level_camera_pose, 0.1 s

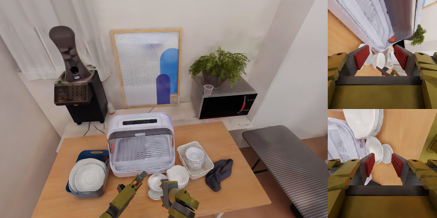R -2 773 298, -20 89 41, 8 43 -90, 38. L -99 712 331, 39 44 81, 41 -87 27, 57. Base. Camera 898, 0 66 76, 100 0 0
R499693325480589541508543410038 L475678333539544581541413527057 B500500500

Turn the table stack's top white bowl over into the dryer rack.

R498697326484590541513543411040
